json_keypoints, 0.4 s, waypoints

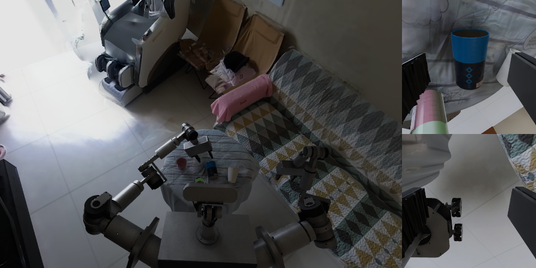R 348 -441 175, 1 2 -100, 0 -100 -2, 72. L 476 5 134, -7 -37 -93, 20 -92 35, 72. Camera -170 28 1333, 56 1 -83, 3 -100 2
{"right": {"points": [346.9, -442.7, 295.3, 348.3, -394.7, 176.1, 347.9, -486.7, 174.6]}, "left": {"points": [485.0, 48.6, 244.9, 485.3, -37.5, 149.5, 466.9, 46.6, 117.8]}}

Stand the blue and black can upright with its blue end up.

{"right": {"points": [346.8, -442.7, 295.2, 348.1, -395.1, 176.0, 347.8, -486.4, 174.5]}, "left": {"points": [484.1, 42.6, 230.7, 484.2, -43.0, 134.9, 465.2, 41.4, 103.6]}}
